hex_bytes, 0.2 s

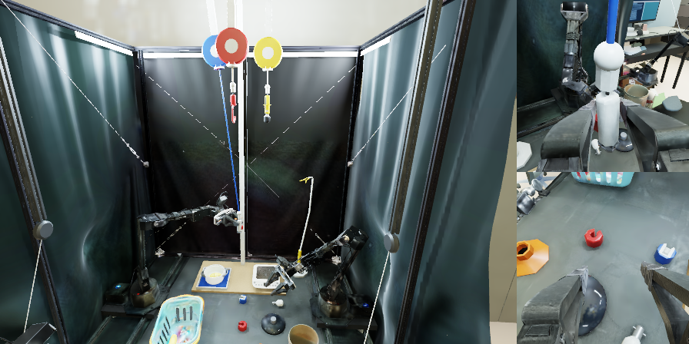R 60 882 991, -83 43 -35, -39 1 92, 55. L -94 620 1165, 83 3 -55, -55 -6 -83, 21. Camera 1026, 0 28 96, 100 -1 0

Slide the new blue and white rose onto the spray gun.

7959068936E57F187D140800800800800800800FFF
